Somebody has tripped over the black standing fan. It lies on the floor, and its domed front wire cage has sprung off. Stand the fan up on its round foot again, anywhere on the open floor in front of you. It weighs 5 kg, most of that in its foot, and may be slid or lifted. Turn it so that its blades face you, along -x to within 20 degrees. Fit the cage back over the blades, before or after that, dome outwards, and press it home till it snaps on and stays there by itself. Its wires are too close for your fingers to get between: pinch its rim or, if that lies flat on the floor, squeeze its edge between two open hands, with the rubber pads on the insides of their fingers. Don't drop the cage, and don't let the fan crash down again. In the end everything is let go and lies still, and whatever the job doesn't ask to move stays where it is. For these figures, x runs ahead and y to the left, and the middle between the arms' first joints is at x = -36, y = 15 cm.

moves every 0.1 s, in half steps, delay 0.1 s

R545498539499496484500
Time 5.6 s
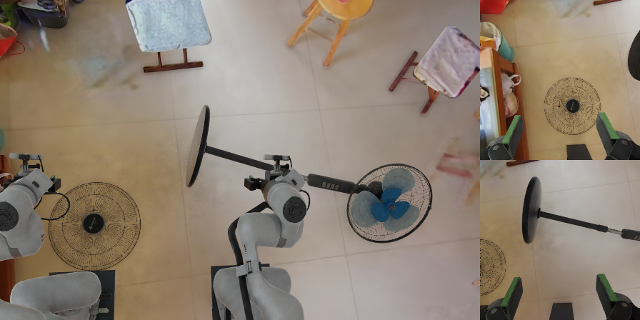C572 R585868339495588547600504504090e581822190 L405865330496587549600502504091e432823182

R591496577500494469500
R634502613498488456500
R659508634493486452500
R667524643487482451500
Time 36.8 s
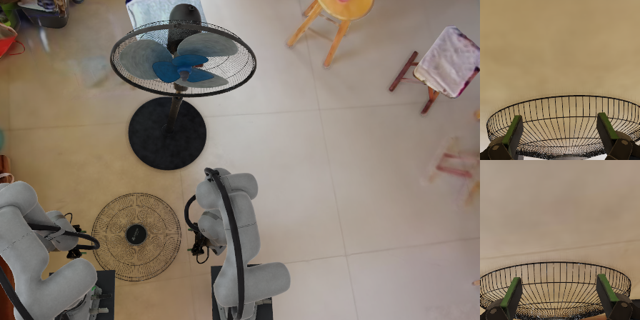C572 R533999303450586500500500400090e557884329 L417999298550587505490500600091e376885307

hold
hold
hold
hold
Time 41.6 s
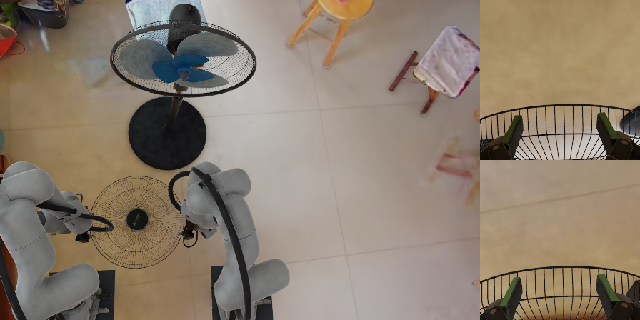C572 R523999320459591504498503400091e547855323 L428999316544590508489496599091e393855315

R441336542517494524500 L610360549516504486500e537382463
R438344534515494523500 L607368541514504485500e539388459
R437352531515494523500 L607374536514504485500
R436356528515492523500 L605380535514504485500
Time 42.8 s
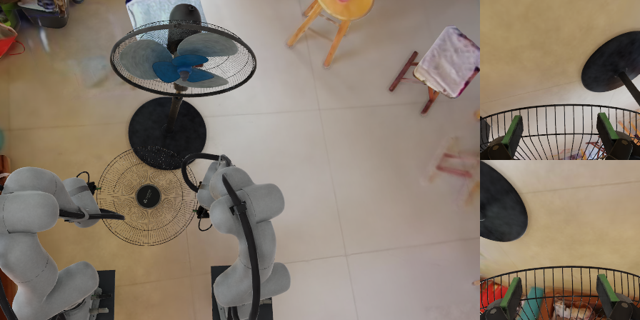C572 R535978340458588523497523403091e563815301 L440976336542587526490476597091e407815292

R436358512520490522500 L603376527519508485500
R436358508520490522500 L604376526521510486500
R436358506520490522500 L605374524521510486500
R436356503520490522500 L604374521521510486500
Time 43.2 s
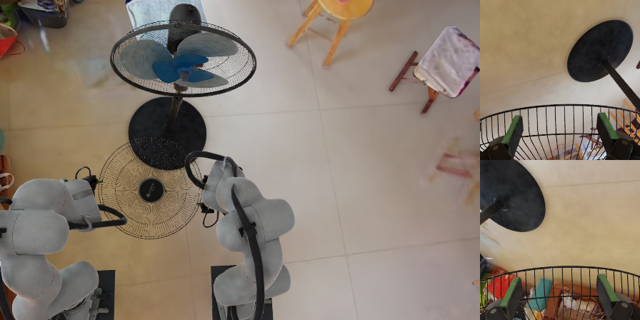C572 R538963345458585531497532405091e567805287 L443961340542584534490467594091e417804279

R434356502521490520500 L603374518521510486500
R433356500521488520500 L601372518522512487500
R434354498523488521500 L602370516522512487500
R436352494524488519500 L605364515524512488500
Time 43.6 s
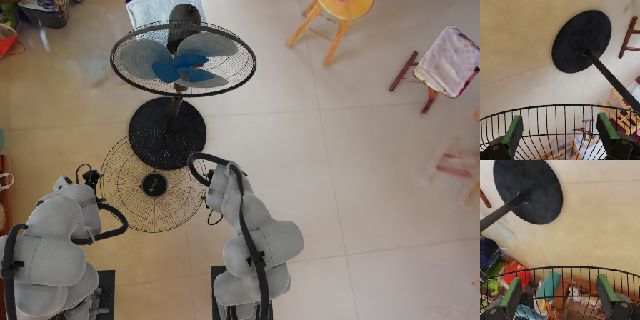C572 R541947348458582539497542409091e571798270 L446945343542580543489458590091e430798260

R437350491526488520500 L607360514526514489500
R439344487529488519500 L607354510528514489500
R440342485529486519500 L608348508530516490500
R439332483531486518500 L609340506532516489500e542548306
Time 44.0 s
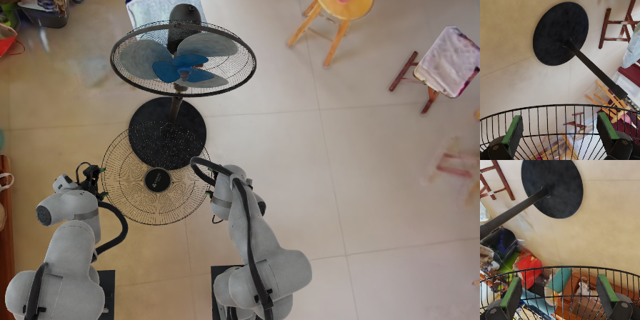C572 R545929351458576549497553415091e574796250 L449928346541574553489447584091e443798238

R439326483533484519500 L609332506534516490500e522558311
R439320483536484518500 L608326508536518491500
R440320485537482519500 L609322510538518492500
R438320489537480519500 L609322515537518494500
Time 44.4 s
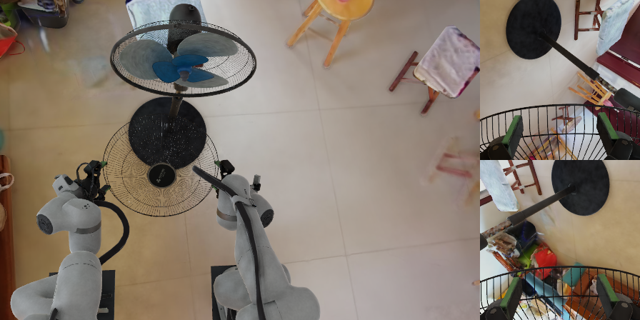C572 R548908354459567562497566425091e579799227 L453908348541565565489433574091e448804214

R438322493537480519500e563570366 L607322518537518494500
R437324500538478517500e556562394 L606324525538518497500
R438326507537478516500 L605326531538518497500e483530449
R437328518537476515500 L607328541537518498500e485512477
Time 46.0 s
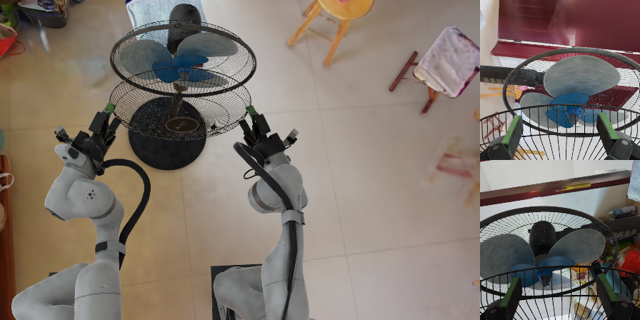C572 R561821383454505589494599491091e584804215 L466821377539504592492401508091e460813207

R422442539517478497500 L591440555517516506500
R417470518510478498500 L587468535508516506500
R417482505508478497500 L585480523505516507500
R416484498508478497500 L585482518505516507500
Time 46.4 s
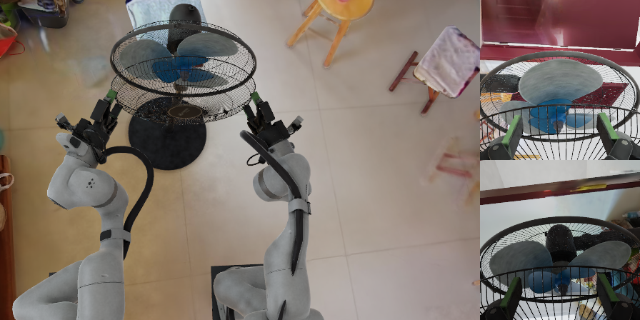C572 R563814390454499589493600497091e583801221 L467814383539498592492400502091e462811213

R415484495508478497500 L583482517505516507500
R415486495506478496500 L583484517505516507500
R415486495506478496500 L583484517505516507500
R413492517506480496500 L582490546505518507500
R411498538508484497500 L581496575506522505500
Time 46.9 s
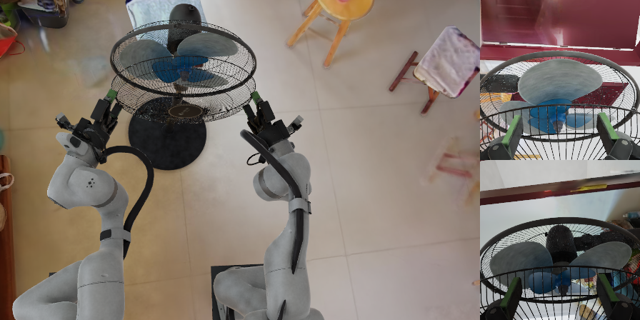C572 R563814390454499589493600497091e583801222 L467814384539498592492400501091e462810214

R411498538506484496500 L579496574506522505500
R408498552506484496500 L578500589504522504500
R408494557506484496500 L576496593504520504500
R410490549506484496500 L578492580506520505500
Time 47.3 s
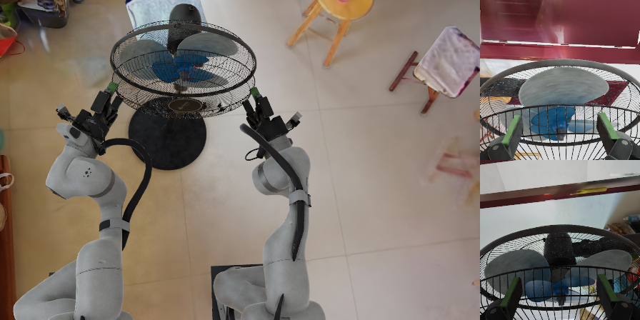C572 R563816395456499590493600498091e582799227 L467816391542498591492400502091e461807221

R411486551507482495500 L580488576506518505500
R410484549509480496500 L579486569506518505500
R411482538509480496500 L579482556506516505500
R410482535509480496500 L579482551506516505500
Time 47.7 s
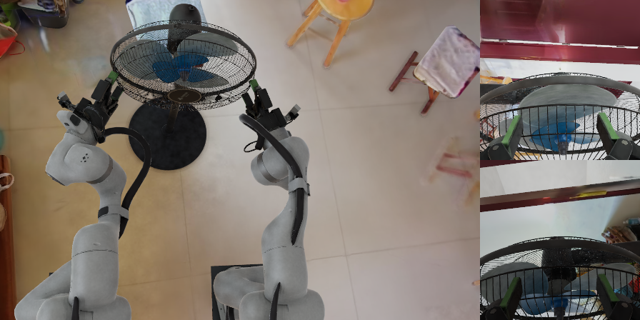C572 R563817403457499590493600497091e581797234 L467817400543499590492400502091e458803230

R410480531509480496500 L579482547506514505500
R410480528509480496500 L578482544506514505500
R409482521508480497500 L578482537506514505500
R407482520508478497500 L577482534506512505500
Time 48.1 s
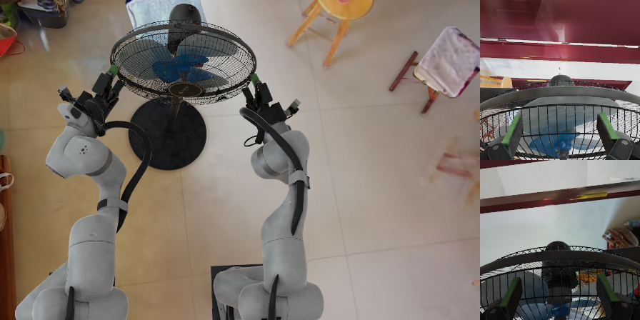C572 R563817406458499591493600498091e581796238 L467817404544498590492400502091e456802235

R411484520506480496500 L579484534506514505500
R412484523506480496500 L579482534506512505500
R411484525506480496500 L579484535506512505500
R410484522508480497500 L580482532506512505500
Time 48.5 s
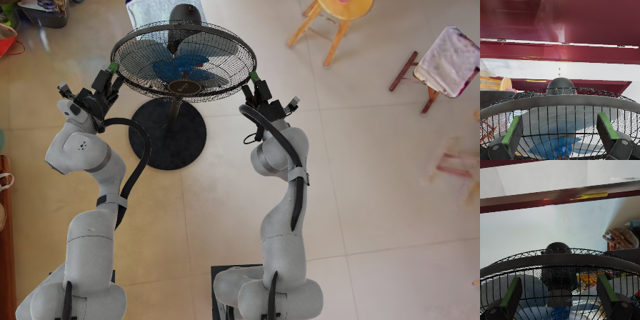C572 R562817408457499590493600498091e580796240 L467817407544498590492400502091e455801237

R411484516508480497500 L579482525506512505500
R413486512506480496500 L580484523506512505500
R411486511506478496500 L579484520506512505500
R412486509506478496500 L580484518506514505500
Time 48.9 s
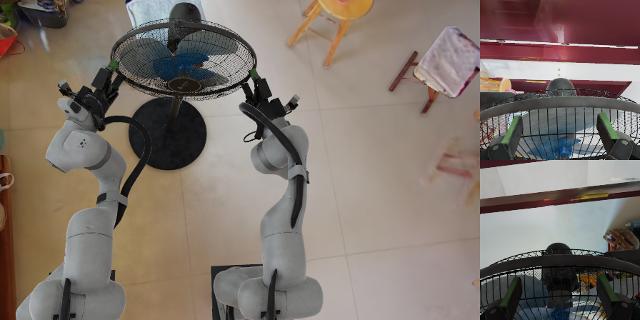C572 R562816410458499591493600498091e580796241 L467816408544498590492400501091e455801239

R412486509506478496500 L580484518506514505500
R412486509506478496500 L580486518506514505500
R412486509506478496500 L580486518506514505500
R412486509506478496500 L580486518506514505500
R411486516506478496500 L580486518506514505500
R411486520506478496500 L580486518506514505500
R411486525506478496500 L580486518506514505500
R410488522506478496500 L579486517504514504500
R410488519506478496500 L579486517504512504500
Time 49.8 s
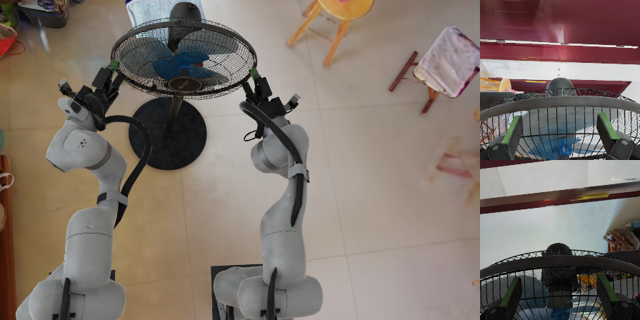C572 R563816411458499591493600498091e580796242 L467816408544498590492400501091e455801239

R409488517506478496500 L577486517504512504500
R408488514506478496500 L576488518504512504500
R407488511506478496500 L574488517504512506500
R407488511506478496500 L574488517504512506500
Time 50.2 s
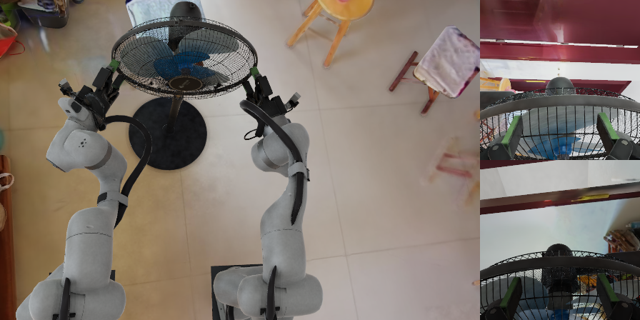C572 R563816411458499591493600498091e580796243 L467816408544498590492400501091e455801239

R407490511506478496500 L574488517504512506500
R407490511506478496500 L574488517504512506500
R433492509504484497500 L554490512503508504500
R457496505503490499500 L532494507501506503500
R487498500501496498500 L509496500502502501500
R516500495500500500500 L483498494500500500500
R539500481 L460498482
R558498469 L440496472
R567494435 L427496445
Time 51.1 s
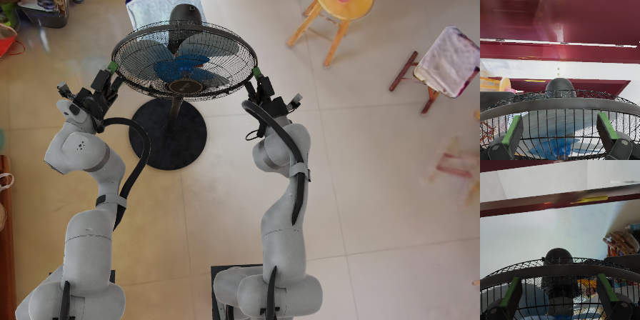C572 R566817411459499591493600498090e580796242 L466816406545497589492400501091e455801236

R570496406 L422500420
R554498380503494499500 L437504399
R536500366503494499500 L453506384
R514502393501492498500 L471506411
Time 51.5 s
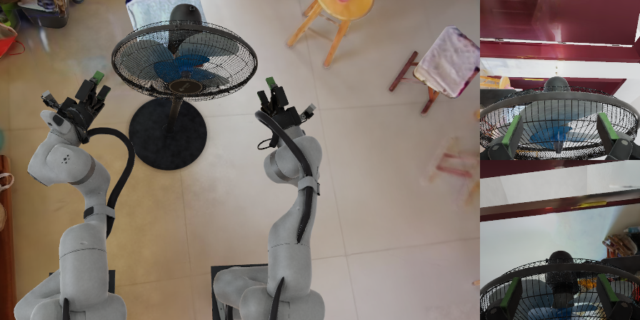C572 R576815402461499592493600498090e582797233 L457815395545496589491400500091e456803227

R501504427501492498500 L481506445
R497508458501492498500 L485508477
R497512480499494497500 L485510499
R498512490499494497500 L482508509
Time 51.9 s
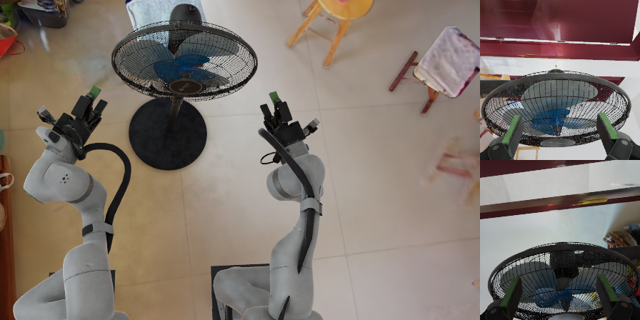C572 R577814391460498592492600499090e582801222 L456815385545496589492400499091e460808217

R498508495499494497500 L483508512
R500506496499494497500 L482506513
R500504496499494497500 L482506513
R500504496499494497500 L482506513
R500504496499494497500 L482506513
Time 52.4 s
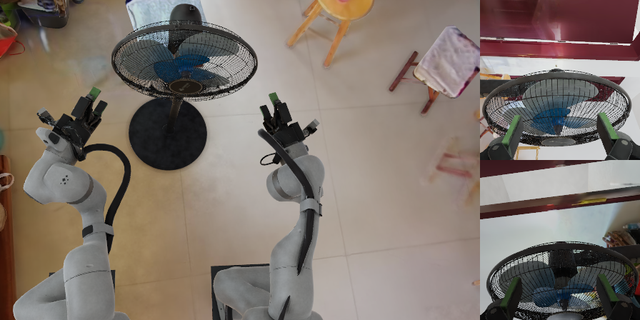C572 R577815391460498592492600498090e582801222 L456815385545496589491400500091e460808217

R500504496499494497500 L484506514
R500504496500494496500 L485504512
R500504496500494496500 L487504513
R500504496502494496500 L489502512
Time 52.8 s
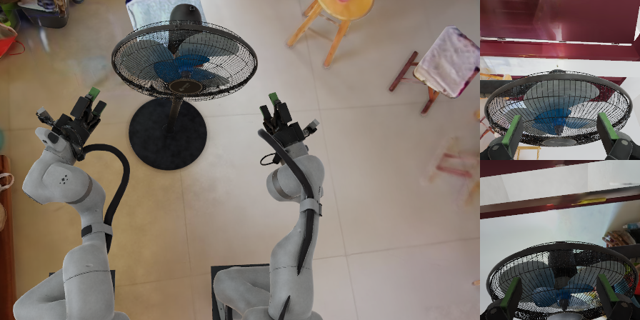C572 R577815391460499592492600498090e582801222 L455815385545497589492400500091e460808217

R500504496501494498500 L489502512
R500504496501494498500 L489502512
R502504496 L489502512
R502504496 L489502512
R502504496 L492500512
R503504495 L495498511
R503504495 L500496509
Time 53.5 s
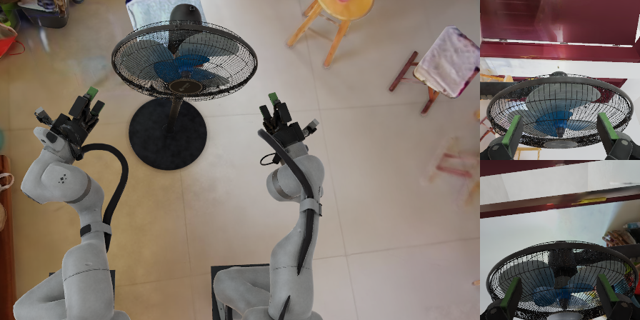C572 R577815391459498591492600498090e582801222 L453816386544497590492400501091e460808217

R504506496 L504494506
R502504496 L504494506
R502504496 L504494506
R502504496 L502496505
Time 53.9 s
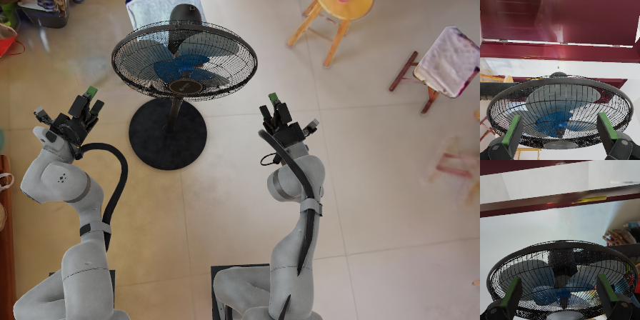C572 R577815391459498591492600498090e582801221 L453816386544497590492400501091e460807218

R502504496 L502496505
R502504496 L502496505
R502504496 L502496505
L503496504
L503496504
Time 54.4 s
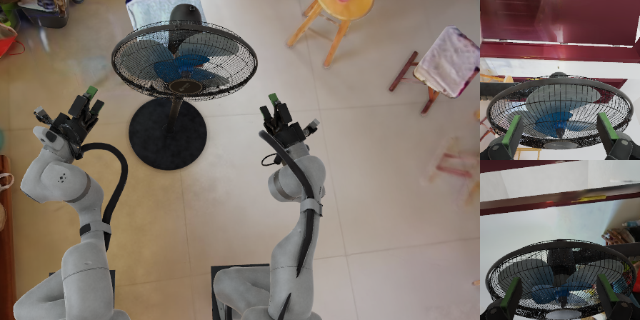C572 R577816391458498591493600498090e582801221 L453816386544497590492400501091e460807218

L503498504
L503500504
hold
hold
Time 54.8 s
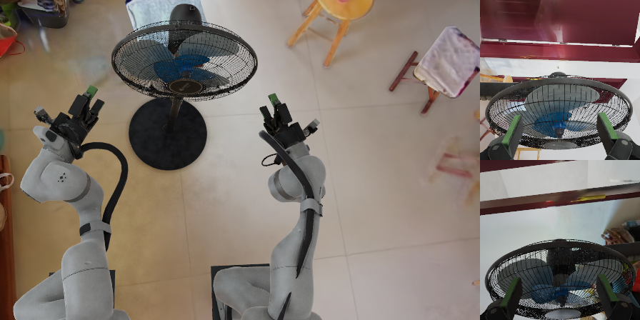C572 R577816391458499591493600498090e582801221 L453816386545497590492400501091e460807218

hold
hold
hold
hold
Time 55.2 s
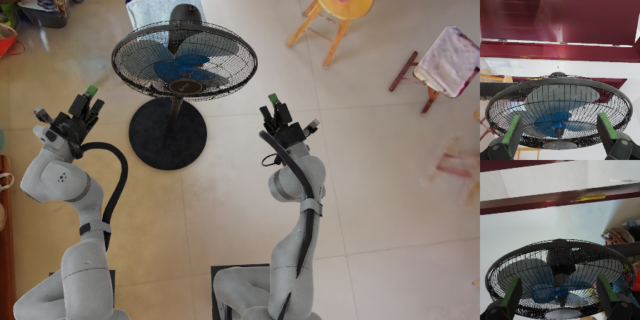C572 R577816391458499591493600498090e582801221 L454816386545497589492400501091e460807218

done
